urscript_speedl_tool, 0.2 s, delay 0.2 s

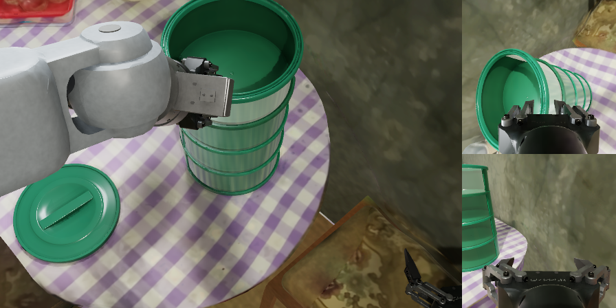R 336 757 237, -9 29 95, 100 3 9, 102. L -18 586 414, 30 80 52, -12 57 -81, 36. Camera 963, 0 88 47, 100 0 0

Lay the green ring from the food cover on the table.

speedl(in_tool([0.000, 0.000, 0.000, 0.00, 0.00, 0.00]), a=5) # right
rq_move(0) # right
speedl(in_tool([0.000, 0.000, 0.000, 0.00, 0.00, 0.00]), a=5) # left
rq_move(179) # left
